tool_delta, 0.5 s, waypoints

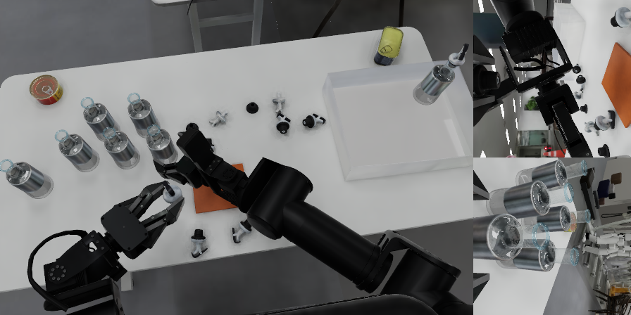R -154 786 332, -72 41 56, 62 1 79, 76. L -120 654 185, 69 18 70, -71 1 71, 34. Camera 879, 0 93 37, 100 0 0

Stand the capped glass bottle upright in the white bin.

R502502542500500498499 L500500500500500500466
